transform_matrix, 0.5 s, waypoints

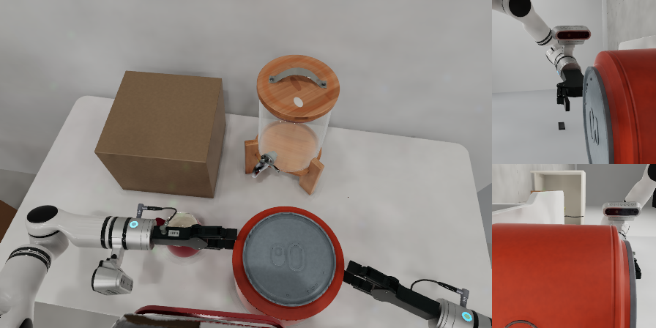R 248 -193 188, 37 93 -10, 1 10 100, 62. L 285 29 189, 8 -99 -9, 2 9 -100, 62. Camera 115 -21 783, 49 5 -87, 11 -99 0
right matrix: -0.930 0.013 0.367 0.248 0.366 0.099 0.925 -0.193 -0.024 0.995 -0.096 0.188; gripper: 0.062
left matrix: -0.997 0.019 0.076 0.285 -0.074 0.087 -0.993 0.029 -0.026 -0.996 -0.086 0.189; gripper: 0.062

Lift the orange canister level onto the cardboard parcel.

right matrix: -0.929 -0.016 0.369 0.242 0.369 0.028 0.929 -0.181 -0.025 0.999 -0.020 0.240
left matrix: -0.998 0.024 0.064 0.274 -0.064 0.010 -0.998 0.017 -0.025 -1.000 -0.009 0.246
